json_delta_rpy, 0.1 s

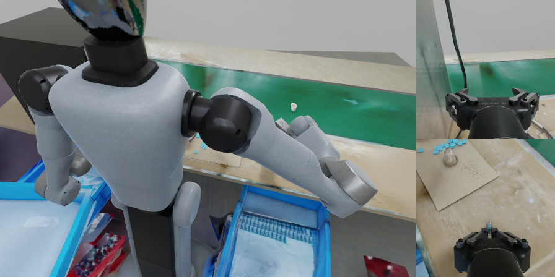R 432 -335 11, 23 36 -90, 85 -53 0, 8. L 541 226 188, 95 -13 -29, -14 -99 -1, 102. Camera -384 -290 862, 70 21 -68, 28 -96 0

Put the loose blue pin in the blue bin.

{"right": {"position": {"x": 0.5, "y": 0.0, "z": 1.3}, "grip": 0.02}}
